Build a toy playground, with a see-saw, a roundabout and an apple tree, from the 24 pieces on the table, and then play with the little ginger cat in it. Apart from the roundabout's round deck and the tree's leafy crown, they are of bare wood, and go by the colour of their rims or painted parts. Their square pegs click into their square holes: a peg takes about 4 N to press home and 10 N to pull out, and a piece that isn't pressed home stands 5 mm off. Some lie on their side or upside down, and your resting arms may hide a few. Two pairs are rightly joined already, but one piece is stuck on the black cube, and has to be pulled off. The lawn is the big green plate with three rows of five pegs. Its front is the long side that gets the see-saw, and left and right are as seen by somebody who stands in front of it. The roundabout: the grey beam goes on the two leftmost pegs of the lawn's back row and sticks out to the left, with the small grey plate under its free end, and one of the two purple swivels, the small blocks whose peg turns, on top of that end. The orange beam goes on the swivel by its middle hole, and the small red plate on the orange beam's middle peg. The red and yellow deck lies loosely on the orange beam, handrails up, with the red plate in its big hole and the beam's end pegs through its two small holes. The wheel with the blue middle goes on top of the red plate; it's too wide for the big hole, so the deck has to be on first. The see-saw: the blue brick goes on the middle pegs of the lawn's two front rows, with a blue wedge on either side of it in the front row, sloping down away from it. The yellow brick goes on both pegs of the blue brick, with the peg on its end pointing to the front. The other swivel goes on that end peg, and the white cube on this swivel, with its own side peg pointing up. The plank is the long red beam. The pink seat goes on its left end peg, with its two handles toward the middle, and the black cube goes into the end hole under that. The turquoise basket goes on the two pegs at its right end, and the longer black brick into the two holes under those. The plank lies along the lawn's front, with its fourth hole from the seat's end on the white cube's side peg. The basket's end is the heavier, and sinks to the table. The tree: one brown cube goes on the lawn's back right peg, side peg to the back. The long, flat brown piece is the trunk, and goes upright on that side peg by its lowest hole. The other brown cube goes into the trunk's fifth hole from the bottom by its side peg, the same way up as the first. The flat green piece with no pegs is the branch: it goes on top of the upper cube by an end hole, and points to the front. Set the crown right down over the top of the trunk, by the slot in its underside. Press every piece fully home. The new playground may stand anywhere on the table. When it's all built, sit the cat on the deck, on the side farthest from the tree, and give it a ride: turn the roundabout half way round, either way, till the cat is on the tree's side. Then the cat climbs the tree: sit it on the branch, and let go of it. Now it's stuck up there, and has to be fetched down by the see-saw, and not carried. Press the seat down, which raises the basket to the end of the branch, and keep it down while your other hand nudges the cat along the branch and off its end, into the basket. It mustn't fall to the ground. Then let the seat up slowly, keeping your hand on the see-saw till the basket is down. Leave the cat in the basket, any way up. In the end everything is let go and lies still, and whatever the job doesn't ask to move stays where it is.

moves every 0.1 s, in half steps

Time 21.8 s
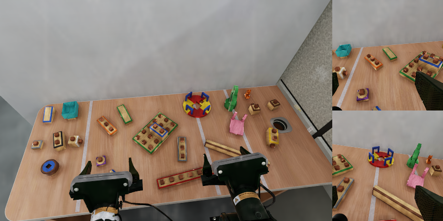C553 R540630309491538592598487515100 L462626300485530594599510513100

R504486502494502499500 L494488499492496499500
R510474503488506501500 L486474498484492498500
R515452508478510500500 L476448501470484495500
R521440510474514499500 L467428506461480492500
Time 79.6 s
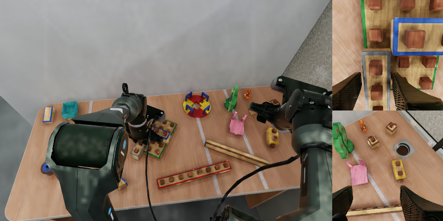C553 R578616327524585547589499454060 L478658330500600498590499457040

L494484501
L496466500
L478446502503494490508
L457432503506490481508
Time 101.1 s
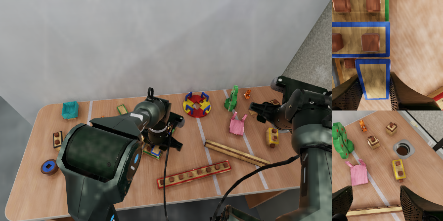C553 R578616327524585547589499454060 L493657323497600495590500456031

L497504494
L497502492
L497502494
L497502494
L497502494
L497502494
L499502494
L499502494
L498502496
L498502496
L498502496
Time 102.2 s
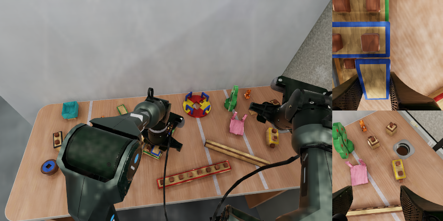C553 R578616327524585547589499454060 L493657323498600496590500456031

hold
L498506496496498502490
L499512494
L499518494
L499522494494498501490
L497526492494498501490
L497530490492498501490
L497528490492498501490
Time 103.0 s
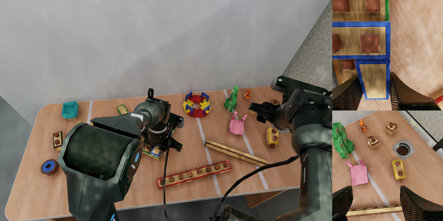C553 R578616327524585547589499454060 L493658323498600495590500456031

L495526487492498503490
L497524490494498503490
L497524492494498503490
L498510496496500502490
L500498498498500500490
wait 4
L500506498
L498510496
L499516494498500502490
L497520490496498502490
L495526487
L496530485494500501490
L498526484494500501490
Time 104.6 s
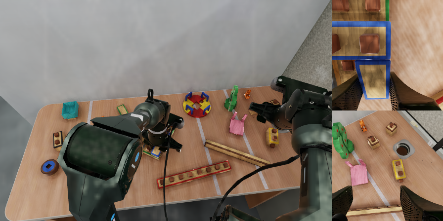C553 R578616327524585547589499454060 L493659323498600496590500456031

L498524480494498501490
L499524488494498501490
L500524496494500501490
L500524498494500501490
L498526496494500501490
L495526493494498501490
L491526489494498501490
L492526483494498501490
L492526479494498501490
L496524485
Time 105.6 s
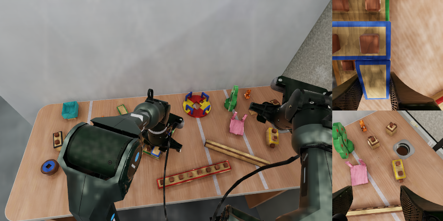C553 R578616327524585547589499454060 L493659323498600496590500456031

L497524490494498501490
L497516492496500502490
L498508496498500502490
L498502496498498500490
L500496498500498500490
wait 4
L500498500500500500514
L500500500500500500505
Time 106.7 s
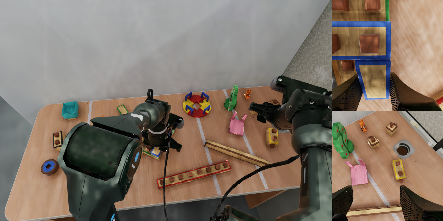C553 R578616327524585547589499454060 L493659323498600495590500456035

hold
L502496504
L503496508
L503496508
R487504509499500506500 L505496507504500498504
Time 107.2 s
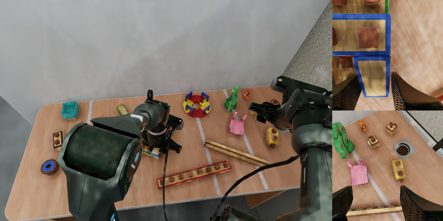C553 R578616327524585547589499454060 L492659322498600494590500456037

R474510515501500512500 L508496505
R449518529500502520500 L508496503504500498505
R427526538499502528500 L508496501
R398534545494504540507 L508482501
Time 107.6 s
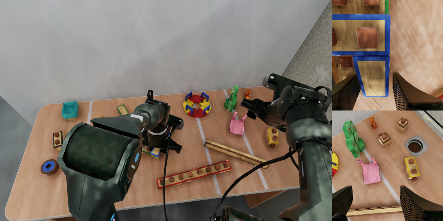C553 R570618332516587547589509454061 L492659322498600495590500456041

R376540547491504547507 L508468501500500500500
R359544541486506551508 L491446509502494500500
R352546532483506548505 L476430516504486498500
R347544520477508546506 L435426525515468496506
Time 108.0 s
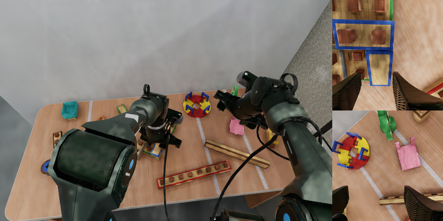C553 R547625339493591541582528451071 L490651324498600497592500460042

R346542509473508543500 L398430533523454494506
R346542493469508541506 L372434528529444495508
R347540483466510538500 L365438519530442497506
R348540469462510534506 L363442503530440499507
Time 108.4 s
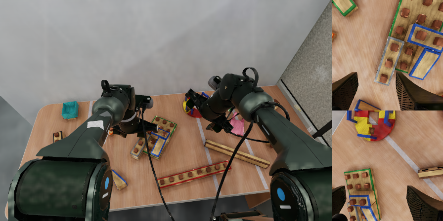C553 R522631339474593527573537442079 L470640328500599511600501490050

R349538461461510530500 L364442497532442501505
R355538448457510525505 L363440485532442503506
R358538438455510521500 L364440475532442505505
R363538425452512517500 L368440459531442507506
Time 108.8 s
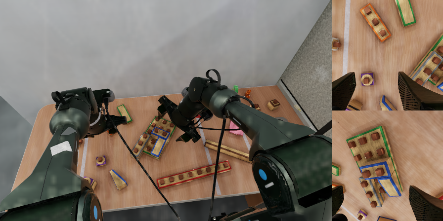C553 R499637331462592510564533431084 L447630325492596526597502525056

R366536417450512513500 L371440450531442509505
R374536404449512508500 L385444443529446511500
R381534396449510505500 L400448443527450513500
R396534398454510501500 L423456449523460513500
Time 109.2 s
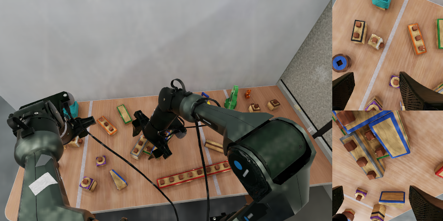C553 R478643317458590489559518421084 L429622316477591535585501553058

R410532402456508499500 L437464455519466510500
R431530416464508496500 L454472465515474510500
R443530429472506497500 L465478472511480507500
R461532451482504496500 L476484481507488507500
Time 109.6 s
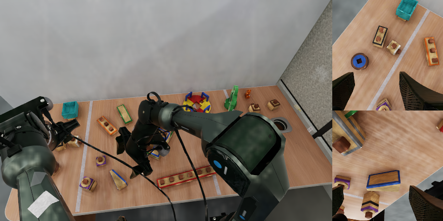C553 R466648304458587475556503417084 L422618310468588536576501565058

R473534469490502497500 L483488488506492505500
R484528482 L490492495506496505500
R491524489 L494494499
R497516490 L496496504
